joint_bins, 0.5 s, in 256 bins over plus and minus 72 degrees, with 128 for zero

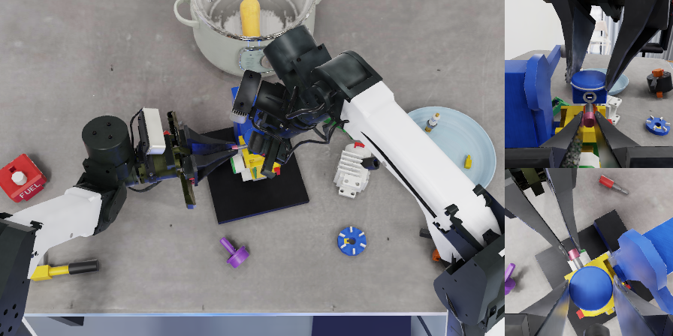R joints 35 112 111 -64 -16 -36, 365 -10 185, 15 43 -89, 95 -30 2, 35. L joints -17 103 46 47 60 9, 357 35 160, 22 -97 -9, -98 -22 2, 9. Camera 2 6 878, 41 -1 -91, -2 -100 0

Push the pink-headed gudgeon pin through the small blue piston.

128 128 128 128 128 127 0 129 129 128 128 129 128 0
